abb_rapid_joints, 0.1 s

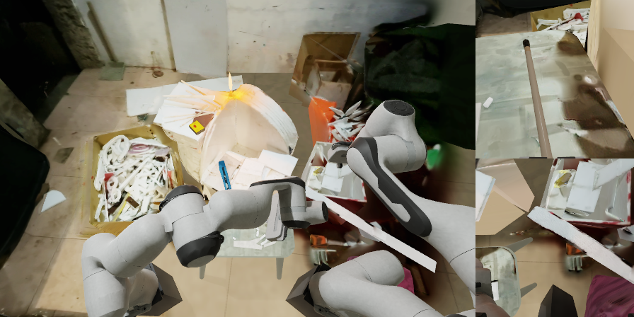R joints -33 -43 -20 -143 -13 101 59, 339 -403 416, -1 0 -100, -9 -100 0, 78. L joints -8 47 -5 -86 25 91 -113, 267 -129 92, 15 69 -71, 98 -22 -1, 5. Camera -103 -10 1154, 53 0 -85, 1 -100 1
T_ROB_R: MoveAbsJ [-32.7,-42.8,-19.5,-142.8,-13.4,101.0,58.8], vmax, fine, tool0;
T_ROB_R: g_MoveTo 78.0;
T_ROB_L: MoveAbsJ [-8.3,46.7,-4.5,-85.6,25.0,90.9,-112.8], vmax, fine, tool0;
T_ROB_L: g_MoveTo 5.4;

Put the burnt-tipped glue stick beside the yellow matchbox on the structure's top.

T_ROB_L: MoveAbsJ [-8.3,27.1,-6.7,-106.1,32.8,95.6,-105.2], vmax, fine, tool0;
T_ROB_L: g_MoveTo 0.0;
